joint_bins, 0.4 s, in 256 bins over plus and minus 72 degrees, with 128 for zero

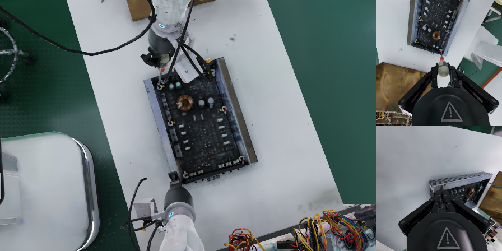R joints 84 -66 -82 64 -99 -52 -65, 349 -25 65, 0 41 -91, -15 90 41, 0. L joints -124 55 103 -76 81 81 -68, 351 262 245, -10 -1 -99, -86 -50 10, 28. Camera 371 -97 1354, 2 17 -99, 99 -12 0

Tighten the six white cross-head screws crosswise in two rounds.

128 128 128 128 128 128 128 0 130 129 128 129 129 126 128 0
